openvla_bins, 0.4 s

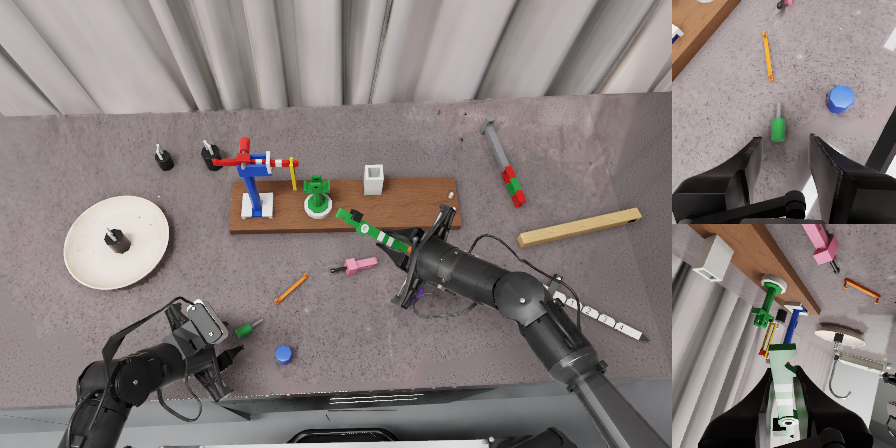R 81 27 733, -68 -30 67, -47 88 -8, 16. L -180 192 780, 39 -1 92, 57 78 -23, 39. Camera 852, 0 -45 -89

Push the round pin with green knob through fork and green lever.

128 128 128 128 128 128 0 127 127 126 130 128 128 101
